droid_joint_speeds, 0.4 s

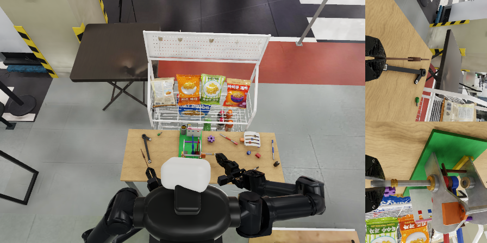R joints 135 -100 -77 -126 10 22 -26, 387 -205 76, 77 47 -43, 50 -3 87, 11. L joints 26 36 -46 -121 24 -12 75, 300 212 71, 84 38 -39, 42 -91 2, 4. Camera -112 20 1347, 50 -1 -86, 0 -100 1

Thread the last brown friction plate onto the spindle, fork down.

[0.00, 0.00, 0.00, 0.00, 0.00, 0.00, 0.00, 1.00, 0.18, 0.25, 0.05, -0.11, -0.40, -0.36, -0.35, 1.00]
